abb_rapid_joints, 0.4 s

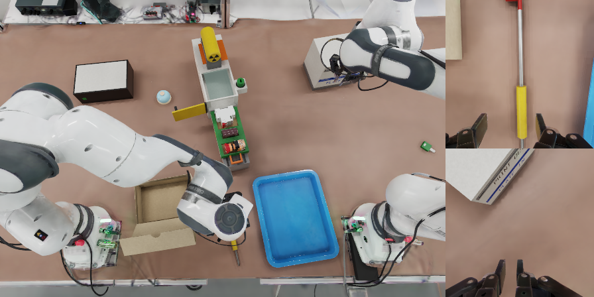R joints -32 -13 46 -134 10 125 47, 468 -392 254, 0 0 -100, -61 -79 0, 15. L joints -35 25 -56 -132 35 141 -129, -24 11 91, 1 1 -100, 21 -98 0, 59. Camera -86 18 1053, 35 1 -94, -1 -100 -1
T_ROB_R: MoveAbsJ [-32.2,-12.9,46.2,-133.6,10.4,125.2,47.0], vmax, fine, tool0;
T_ROB_R: g_MoveTo 15.0;
T_ROB_L: MoveAbsJ [-35.4,25.1,-56.3,-132.2,34.8,141.3,-129.1], vmax, fine, tool0;
T_ROB_L: g_MoveTo 58.8;

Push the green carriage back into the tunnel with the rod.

T_ROB_R: g_MoveTo 14.6;
T_ROB_L: MoveAbsJ [-37.1,27.1,-55.7,-129.9,36.3,140.6,-131.3], vmax, fine, tool0;
T_ROB_L: g_MoveTo 58.7;
